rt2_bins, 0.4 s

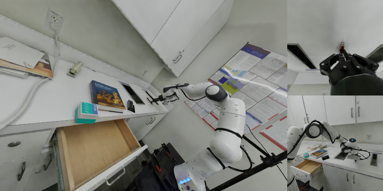R 649 -335 22, 43 3 -90, -3 100 2, 13. Camera 241 692 357, 46 -84 -29, -60 -53 60

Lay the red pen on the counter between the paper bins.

0 128 128 121 128 128 127 254
